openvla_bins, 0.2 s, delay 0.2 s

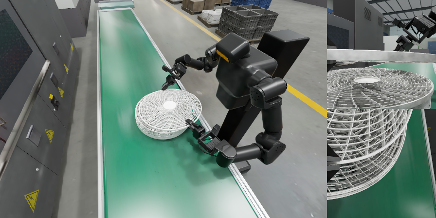R -1 -176 1261, -64 66 40, -19 -63 75, 6. L 161 87 971, -58 -57 58, 2 71 71, 12. Camera 973, 0 -69 -72

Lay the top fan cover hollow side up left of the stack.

128 127 127 127 130 126 0 128 125 125 128 128 128 0
